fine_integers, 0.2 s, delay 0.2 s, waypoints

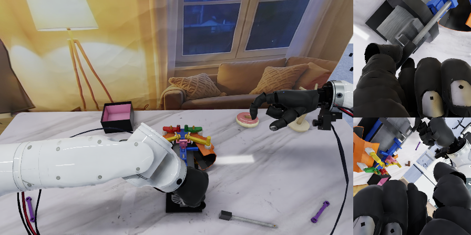R 457 -232 324, -54 67 -50, -83 -52 21, 42, tips -62 -105 192, -51 -158 205, -50 -116 104, -25 -109 113, -14 -106 108. L 351 -32 156, 23 21 -95, 4 -98 -20, 10, tips -14 126 204, -5 133 199, -23 116 122, -2 109 119, 11 106 111. Camera 88 -19 703, 71 2 -70, 1 -100 -2
45708,-23158,32366,-20941,13310,13514,4188,-6247,-10497,19168,-5134,-15807,20472,-4975,-11578,10366,-2537,-10863,11293,-1404,-10642,10751,35142,-3231,15596,-29134,-227,-3475,1010,-1371,12595,20437,-476,13265,19932,-2330,11620,12161,-238,10928,11910,1125,10594,11125

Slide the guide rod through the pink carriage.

45701,-23178,32369,-20957,13289,13486,4517,-6174,-10545,19159,-5083,-15731,20448,-4976,-11579,10366,-2544,-10870,11281,-1404,-10642,10752,37033,-3115,15577,-29094,-141,-3618,0,-1389,12602,20438,-479,13278,19944,-2331,11621,12161,-239,10929,11909,1126,10593,11127
